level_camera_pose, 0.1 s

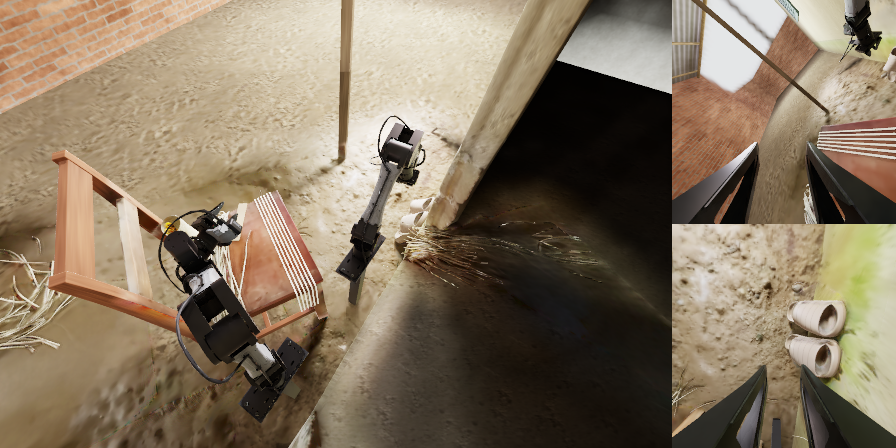R 322 1056 905, 21 94 28, 90 -7 -43, 36. L -309 728 511, 35 2 94, 59 78 -23, 49. Camera 966, 1 84 54, 100 -1 0
R580764476521594528590493457036 L423682378535502594559578477049

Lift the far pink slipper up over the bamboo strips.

R594776478529591530582492443036 L428682390552493585538591485048
